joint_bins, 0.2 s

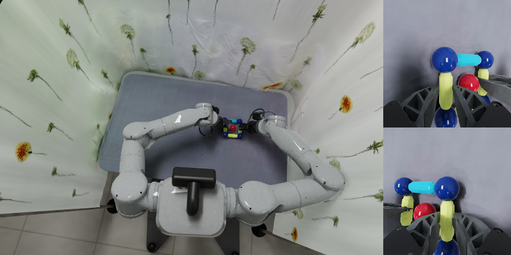R joints -26 -16 -3 -98 119 39 -9, 393 -250 21, 23 45 -86, 3 -89 -46, 19. L joints 32 -77 -8 -80 -142 19 53, 396 -161 22, 8 -51 -85, 1 -86 51, 18. Camera -5 8 1216, 31 1 -95, 7 -100 1

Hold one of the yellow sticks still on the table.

128 128 128 128 128 128 128 18 132 133 125 132 126 138 114 13
